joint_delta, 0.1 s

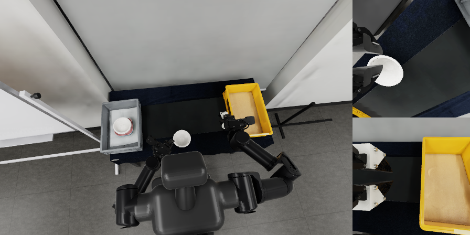R joints -5 -61 28 -123 -145 -40 -56, 481 -330 192, 47 1 -88, -88 -3 -47, 26. L joints 5 19 -32 -105 99 7 62, 353 37 115, 34 -29 -90, 68 -58 44, 26. Camera 45 17 1477, 35 -2 -94, -11 -99 -2

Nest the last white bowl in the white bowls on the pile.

R500500500500500500500501 L484508468507506485496501
